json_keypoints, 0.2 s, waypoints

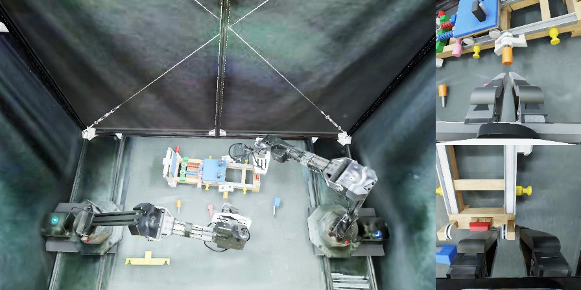R 258 -175 74, 0 1 -100, 100 -9 0, 17. L 88 -38 61, 70 19 -68, -8 -93 -35, 2. Camera -215 28 1236, 44 -2 -90, 1 -100 3
{"right": {"points": [257.9, -176.4, 194.3, 239.9, -173.2, 74.2, 276.6, -176.6, 74.3]}, "left": {"points": [3.8, -61.4, 143.4, 87.5, -48.6, 57.7, 89.2, -28.1, 65.3]}}

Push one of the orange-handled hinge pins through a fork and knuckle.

{"right": {"points": [257.9, -176.5, 194.3, 247.9, -174.2, 74.3, 268.8, -176.1, 74.3]}, "left": {"points": [7.8, -59.0, 138.7, 91.8, -45.4, 53.4, 93.3, -25.7, 60.6]}}
